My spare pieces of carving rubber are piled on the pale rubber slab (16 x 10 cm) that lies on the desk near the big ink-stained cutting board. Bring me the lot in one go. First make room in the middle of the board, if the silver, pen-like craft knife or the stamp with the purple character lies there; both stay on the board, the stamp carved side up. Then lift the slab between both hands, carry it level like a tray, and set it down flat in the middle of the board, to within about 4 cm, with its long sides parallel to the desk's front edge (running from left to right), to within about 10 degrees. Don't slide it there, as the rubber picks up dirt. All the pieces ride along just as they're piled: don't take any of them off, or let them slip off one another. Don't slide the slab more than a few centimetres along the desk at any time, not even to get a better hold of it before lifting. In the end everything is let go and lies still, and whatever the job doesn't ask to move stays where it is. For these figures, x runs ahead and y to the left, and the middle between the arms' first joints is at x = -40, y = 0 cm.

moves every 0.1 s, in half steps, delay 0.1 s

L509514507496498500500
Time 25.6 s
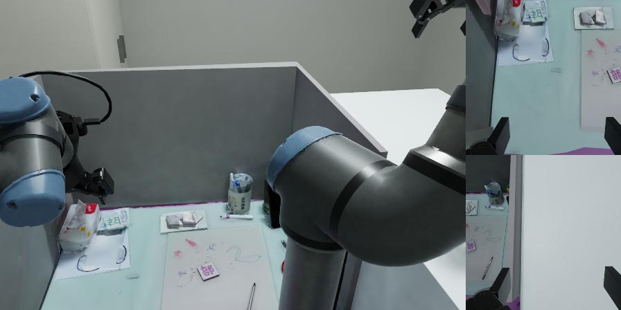C530 R592542423496588548599498512087 L423621401494589545599499515087

L519526514494496497500
L543558533490492497500
L557580545488492497500
L574602555484490496500
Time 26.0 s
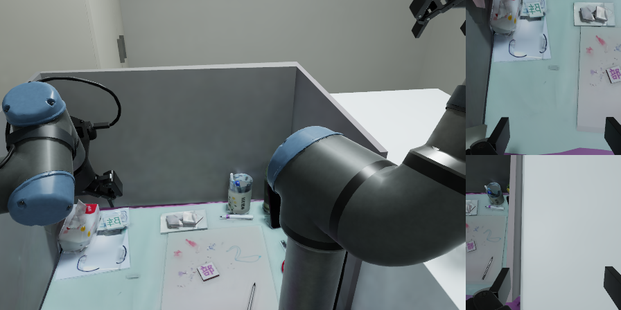C530 R592542423496588548599498512087 L429630406494591540598498519087

L576606557484490496500
L580610559484488496500
L582612562484488496500
L582610560483488494500
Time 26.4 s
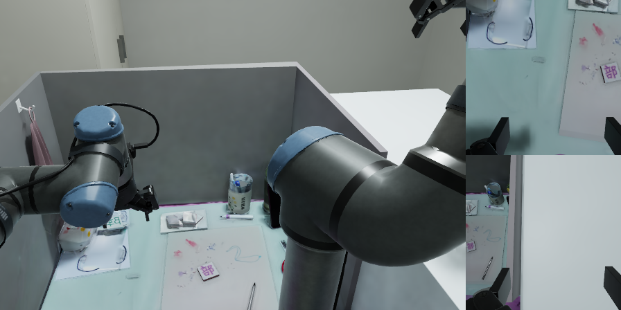C530 R592542423496588548599498512087 L443649417494595530597498526087

L582608562483488494500
L580606561483488494500
L580608561484488496500
L580608561484488496500
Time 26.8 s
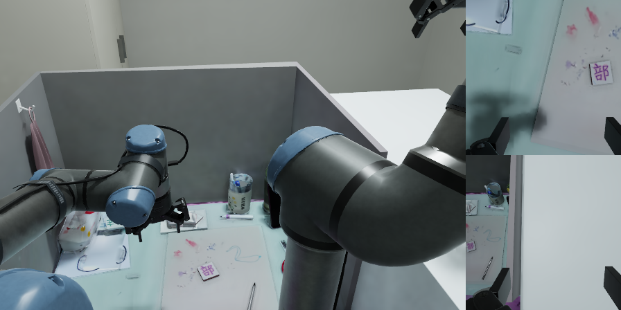C530 R592542423496588548599498512087 L458669428496598519594498533087

L580610561485488494500
L580608561483488494500
L582608560485488494500
L574596555486490496500
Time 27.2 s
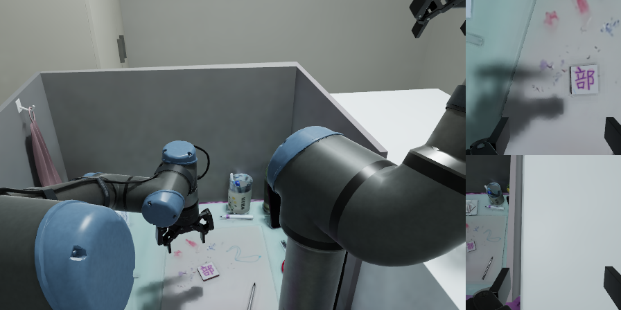C530 R592542423496588548599498512087 L474691440498600507591499542087

L563586547488490497500
L545558533488492497500
L532542522488492497500
L515518510494496497500
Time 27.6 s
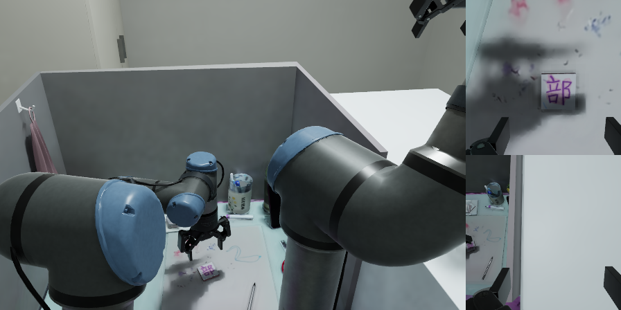C530 R592542423496588548599498512087 L482702446500600500589500546087

L507508505
hold
hold
hold
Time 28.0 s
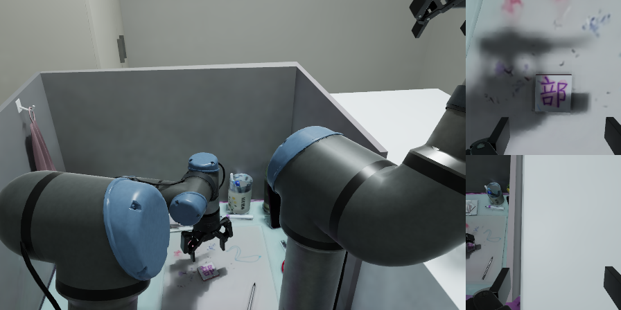C530 R592542423496588548599498512087 L482703446500600500588500547087

L500514502500502500486
L497530506500504500486
L497558508500504500488
L495574507
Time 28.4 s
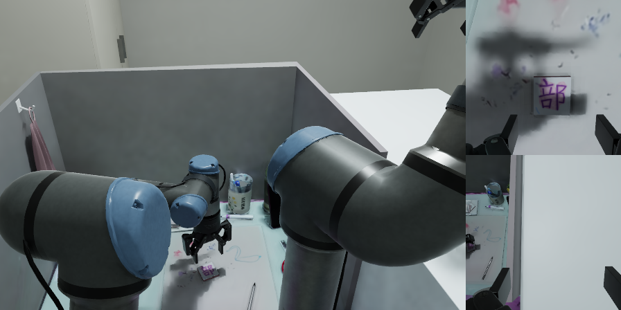C530 R592542423496588548599498512087 L482709448500600500589500545074

L495574506498502500500
L496562504
L498542502
L498530500
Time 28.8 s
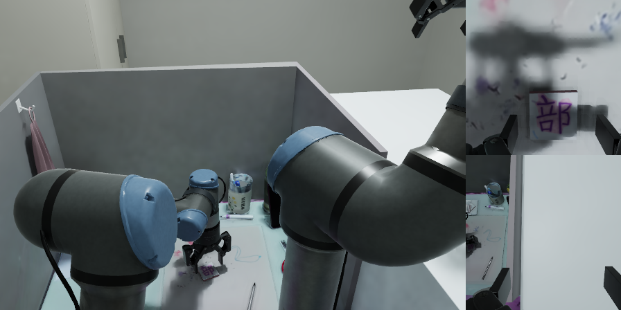C530 R592542423496588548599498512087 L482718448500600500590500544074

L498514498
L498508498
L498504500
hold
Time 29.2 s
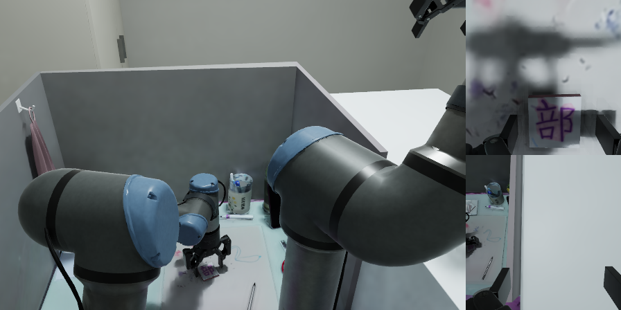C530 R592542423496588548599498512087 L481720448500600499590500544074

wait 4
L500500500500500500460
L500500500500500500460
L500500500500500500460
L500498500500500500460
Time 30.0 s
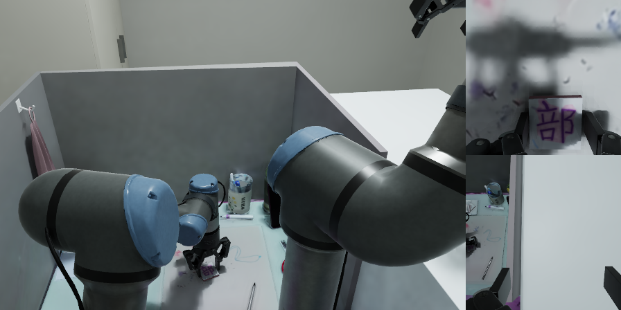C530 R592542423496588548599498512087 L481720448500600499590500544049

L500482498500500500460
L500466496500500500460
L503448460502500500460
L506446426
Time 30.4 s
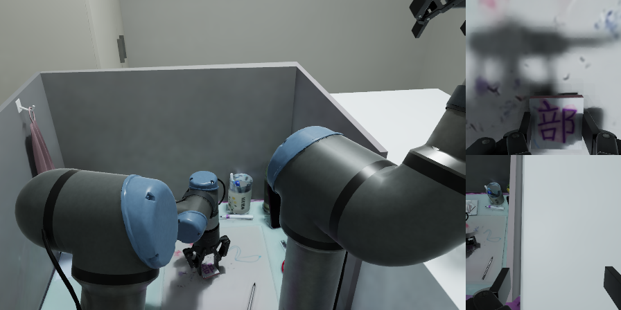C530 R592542423496588548599498512087 L481715447500600499590500544049

L509464386
L510484376
L510504378
L510512392
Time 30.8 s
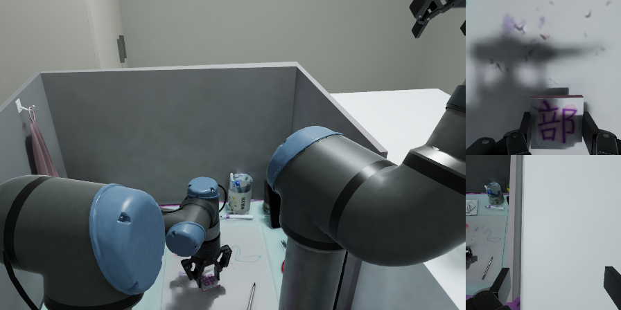C530 R592542423496588548599498512087 L483711425500600500590500544049

L506532428
L503544454
L500542482
L501532490
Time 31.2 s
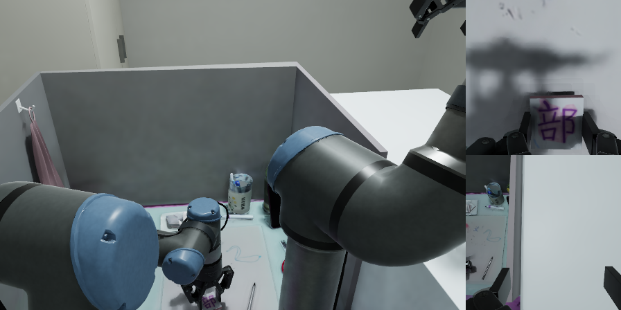C530 R592542423496588548599498512087 L484718416500600500590500544049

L500516498
L500508498
hold
hold
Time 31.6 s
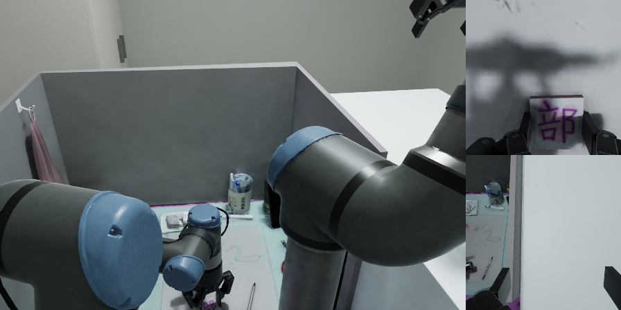C530 R592542423496588548599498512087 L484720415500600500590500544049

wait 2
R484516500500490498500 L500500498500500500525
R470532501499480494500 L500498500500500500525
R433568502499468492500 L500488500500500500525
R411590502499466490500 L500478502500500500517
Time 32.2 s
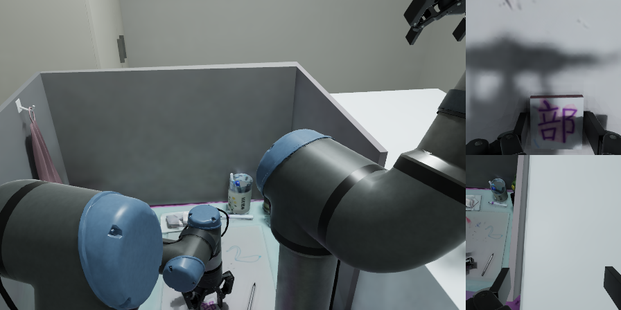C530 R584550423492588547597495525087 L484719415500600500590500544072

R391614502499460490500 L495458509500494500505
R389614501499458490500 L490444517500488500500
R389618505497454488500 L475436543500476500500
R386618509497454488500 L464440564500470500500
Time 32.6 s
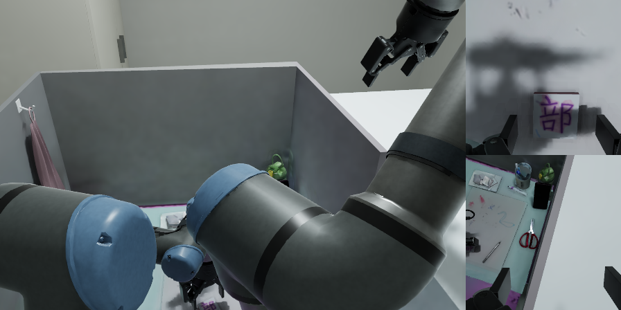C530 R567569423487589544588490547087 L482711418500600499587500550074

R390618516500450486500 L452452583500462500500
R389620520499448488500 L448464587500460500500
R392618526500446486500 L446472588500454500500
R394618530498446486500 L445474590500452500500
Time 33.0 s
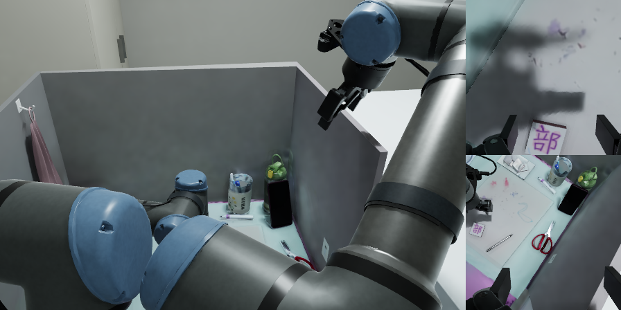C530 R544593428481591537564483575087 L472703435500600500569500573074

R397618541498444486500 L445476590500448500500
R398620547498442486500 L445476590500446500500
R401620555498440484500 L445476590500444500500
R405618560498440484500 L445476590500444500500
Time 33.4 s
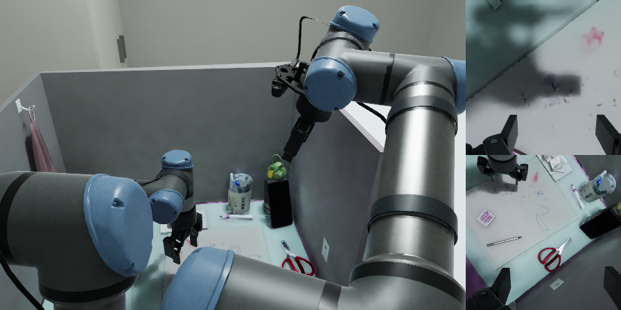C530 R526614436478593528530479593087 L463698452500600500540500592074

R410616568498440484500 L445476590500444500500
R411614572498440484500 L446476588500442500500
R416612581498438484500 L445476590500442500500
R418610587498440484500 L445478590500444500500
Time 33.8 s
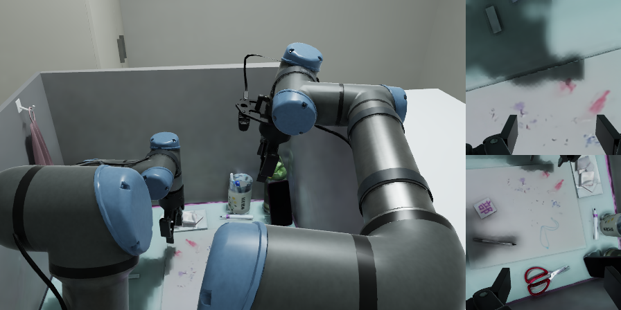C530 R512633448478596520496479598087 L454695466500600500509500600074

R425606596498440486500 L445476590500446500500
R426604600498442486500 L446476588500448500500
R433602607498442486500 L448478583500450500500
R435600611498442484500 L453480577500452500500
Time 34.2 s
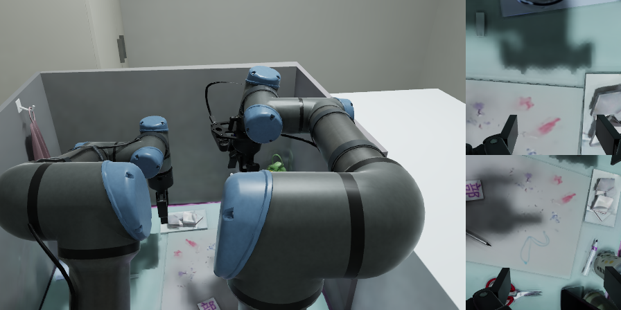C530 R497654469483598510454483587087 L443690484500600500472500596074

R438596616498444486500 L460484564500456500500
R440594618498446486500 L466486554500458500500
R442594618497450488500 L476492535500464500500
R444594618500450486500 L483494526500468500500
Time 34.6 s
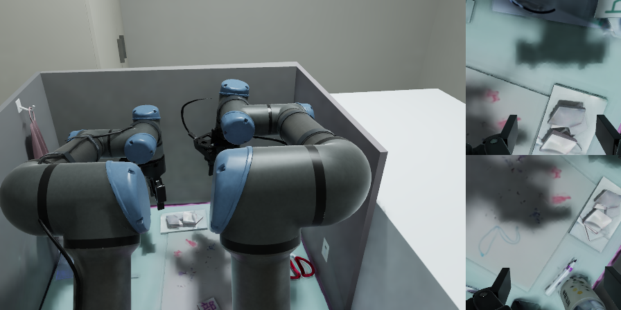C530 R488669488488599504429489570087 L438688492500600500451500587074

R444594620499454488500 L493498511500482500500
R444594620499456488500 L495500506500492500500
R447588611497460490500
R452580599497462490500
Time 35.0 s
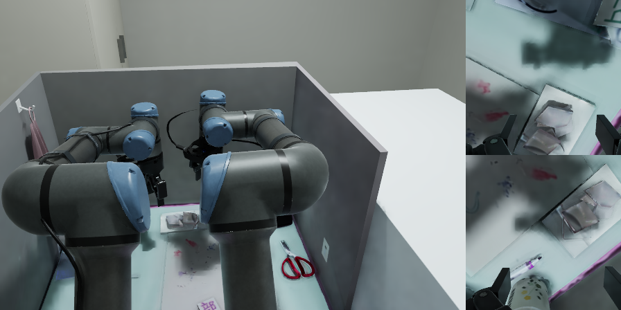C530 R477685509495600501412495547087 L438687494500600500444500583074

R466558573499466492500
R476542552499470492500
R490520521498482496500
R495510509498492498500
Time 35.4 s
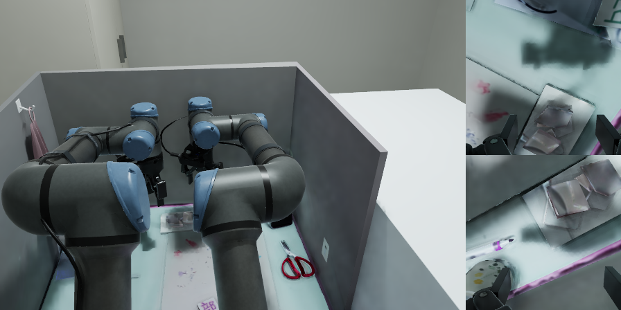C530 R472694520500600500405500530087 L437687494500600500444500583074

hold
hold
hold
R500518502500500500468 L498518500500500500479
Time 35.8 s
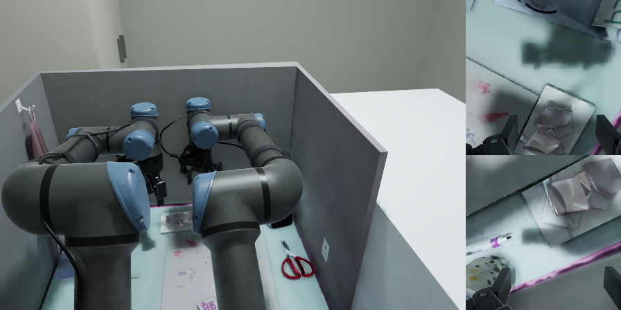C530 R472694520500600500405500530087 L437688494500600500444500583073

R499534506500498500468 L498538498500500500479
R498566514500498500469 L496580496500502500481
R498588518500498500485 L495606493
R500594516 L495614491
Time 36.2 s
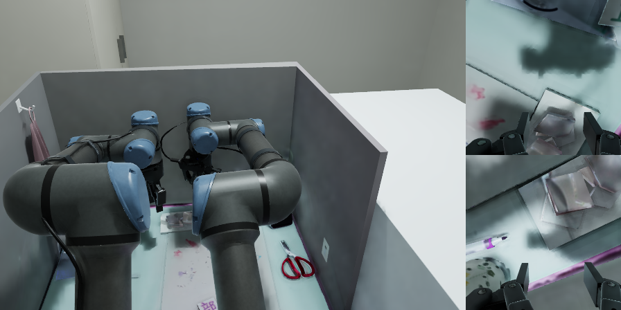C530 R472703522500600500404500529055 L437699493500600500445500583053

R501586512500498500500 L495600493
R501568506 L498580496
R502558504 L498568500
R502540500 L500546500
